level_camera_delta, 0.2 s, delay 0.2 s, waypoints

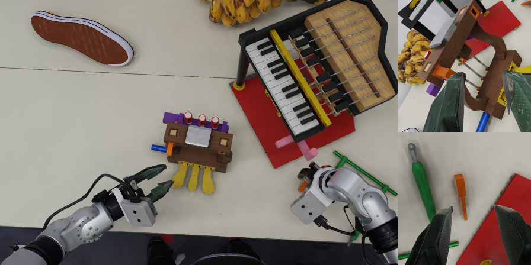R 243 875 171, -13 97 21, -74 -23 63, 40. L -65 785 165, 81 19 55, 31 66 -68, 33. Camera 933, 0 95 31, 100 0 0

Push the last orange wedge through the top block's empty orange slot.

R493500491492489472501 L515511501484478472501
